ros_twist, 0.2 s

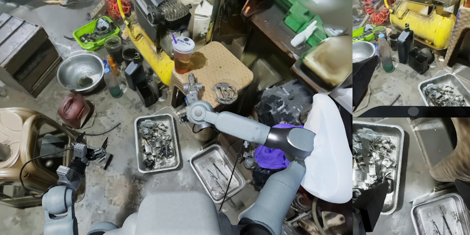R 547 -82 396, 36 7 -93, 26 -96 3, 78. L 421 331 521, 93 -25 -27, -26 -97 0, 101. Camera 35 6 1474, 43 -2 -90, -3 -100 1

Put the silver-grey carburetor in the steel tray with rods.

right_twist: {linear: {x: 0.196, y: -0.073, z: 0.332}, angular: {x: 0.09, y: -0.08, z: -0.78}}
right_gripper: {position: 0.078}
left_twist: {linear: {x: 0.000, y: 0.000, z: 0.000}, angular: {x: 0.00, y: 0.00, z: 0.00}}
left_gripper: {position: 0.101}
